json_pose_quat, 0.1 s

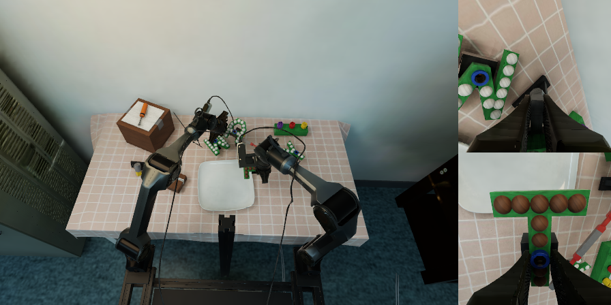R 295 -133 165, 27 -5 -96, 96 7 27, 20. L 524 17 104, 45 -28 -85, 72 -44 53, 12. Camera -190 -1 1019, 54 -1 -84, 1 -100 2
{"right": {"position": [0.295, -0.133, 0.165], "rotation": [0.118, 0.677, 0.723, 0.075], "gripper": 0.020}, "left": {"position": [0.524, 0.017, 0.104], "rotation": [0.242, 0.839, 0.469, 0.132], "gripper": 0.012}}

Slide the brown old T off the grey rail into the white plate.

{"right": {"position": [0.260, -0.086, 0.104], "rotation": [0.027, 0.773, 0.634, 0.027], "gripper": 0.019}, "left": {"rotation": [0.241, 0.839, 0.469, 0.131], "gripper": 0.000}}
